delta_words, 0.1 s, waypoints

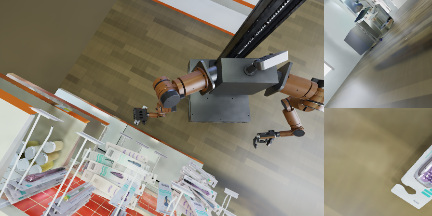R -249 1702 226, 10 97 20, 80 4 -60, 13, tips -96 -82 141, -95 -109 135, -57 -107 134, -37 -90 44, -19 -109 35. L 1022 1539 -100, 26 37 -89, -96 9 -25, 85, tips -95 67 155, -128 156 153, -104 176 151, -37 91 42, -19 109 35. Base. Head 24 29. Camera 1605, 0 98 18, 100 0 0

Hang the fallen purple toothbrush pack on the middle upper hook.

R right 3 up 17 away 6 tipaway 0 close 1t500501501i500500500m500499500r499500499l500500499 L up 3 tipaway 0 close 1t501500500i500500500m500500500r500500500l500500500 B500500499 E498498
